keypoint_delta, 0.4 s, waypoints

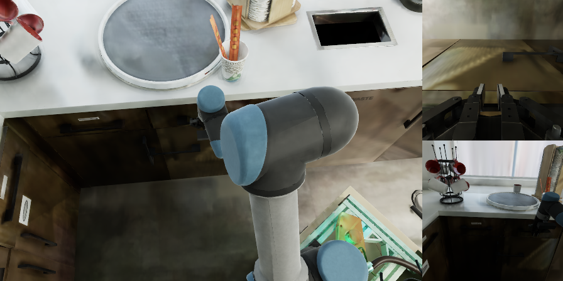R -8 1044 575, -2 97 24, -100 0 -9, 19. Camera 918, 0 90 45, 100 0 0

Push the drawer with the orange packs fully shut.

R500499500495499502504499503
